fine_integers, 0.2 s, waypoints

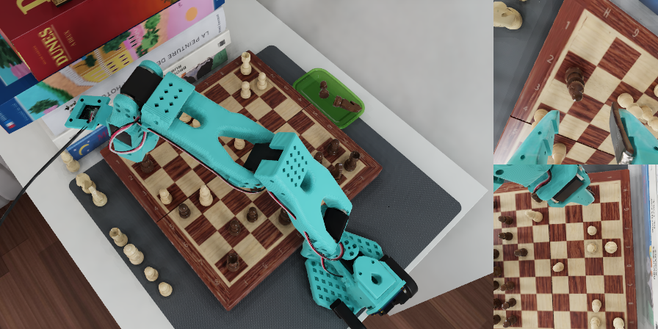R 261 107 90, 23 9 -97, 54 -84 5, 23. Camera -26 180 559, 34 -29 -89, -64 -77 1
26115,10713,8989,-29702,-8837,-3858,2255

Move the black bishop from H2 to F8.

26495,11125,8434,-29576,-8951,-4254,2276
